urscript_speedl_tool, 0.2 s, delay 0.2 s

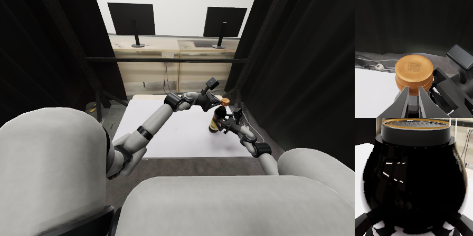R 247 460 452, -67 6 74, 74 0 67, 60. L 218 345 445, 95 26 19, 20 0 -98, 10. Base. Camera 572, 2 72 69, 100 -3 0

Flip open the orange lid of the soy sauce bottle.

speedl(in_tool([0.000, 0.000, 0.000, 0.00, 0.00, 0.00]), a=5) # right
rq_move(199) # right
speedl(in_tool([0.002, -0.002, 0.004, 0.00, 0.00, 0.00]), a=5) # left
rq_move(229) # left
set_base([0.000, 0.000, 0.00])
